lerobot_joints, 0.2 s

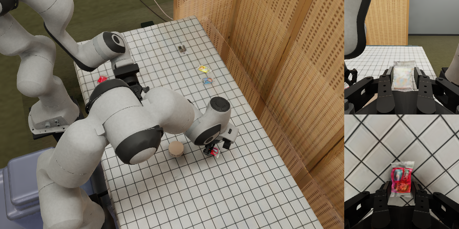R joints -1 29 12 -123 -12 151 19, 553 -139 20, 0 0 -100, -70 -71 0, 36. L joints -18 -17 11 -166 -87 110 103, 301 -4 235, 1 -96 -27, -100 -1 0, 35. Camera 198 -645 1218, 18 51 -84, 94 -34 0
{"right_j1.pos": -1.0, "right_j2.pos": 29.3, "right_j3.pos": 11.5, "right_j4.pos": -123.2, "right_j5.pos": -11.8, "right_j6.pos": 151.5, "right_j7.pos": 19.0, "right_grip.pos": 43, "left_j1.pos": -18.2, "left_j2.pos": -17.0, "left_j3.pos": 11.5, "left_j4.pos": -166.2, "left_j5.pos": -86.8, "left_j6.pos": 110.1, "left_j7.pos": 103.3, "left_grip.pos": 42}

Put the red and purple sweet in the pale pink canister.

{"right_j1.pos": -3.1, "right_j2.pos": 27.7, "right_j3.pos": 13.3, "right_j4.pos": -123.7, "right_j5.pos": -9.0, "right_j6.pos": 149.9, "right_j7.pos": 16.9, "right_grip.pos": 0, "left_j1.pos": -18.3, "left_j2.pos": -14.3, "left_j3.pos": 11.5, "left_j4.pos": -165.8, "left_j5.pos": -87.6, "left_j6.pos": 109.8, "left_j7.pos": 105.7, "left_grip.pos": 0}
